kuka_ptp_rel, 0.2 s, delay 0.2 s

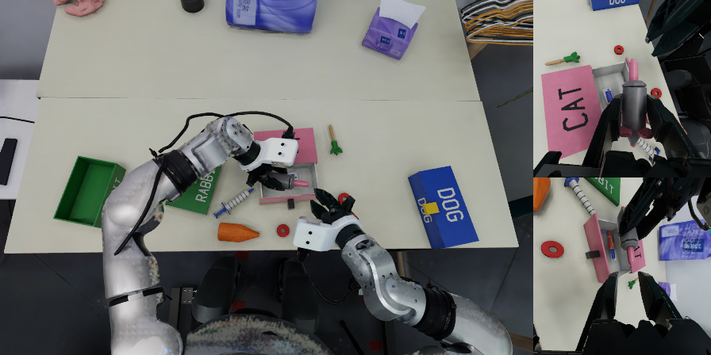R joints -45 -69 50 -54 9 55 20, 285 -59 124, 65 46 -61, 68 0 73, 27. L joints -84 42 -79 27 -53 21 -69, 314 14 105, -16 -67 -72, -98 5 18, 30. Camera 146 34 691, 27 2 -96, 19 -98 3

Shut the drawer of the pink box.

R: PTP_REL {A1 7.08, A2 4.49, A3 -6.00, A4 -1.62, A5 3.57, A6 4.05, A7 -4.84}
R: GRIP(27.7)
L: GRIP(0.0)
